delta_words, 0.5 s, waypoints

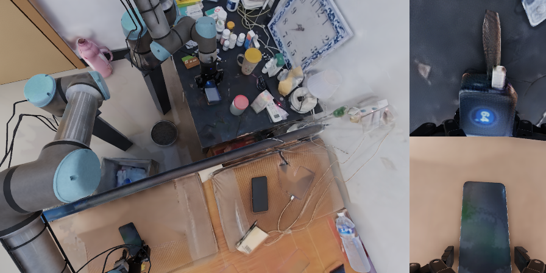R -244 954 -269, -19 86 48, 90 -4 43, 82. L 92 833 467, 15 93 -33, 95 -4 32, 62. Camera 1041, 8 96 25, 100 -8 0

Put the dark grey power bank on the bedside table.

R down 2 away 1 tipaway 0 close 4 L right 0 close 33
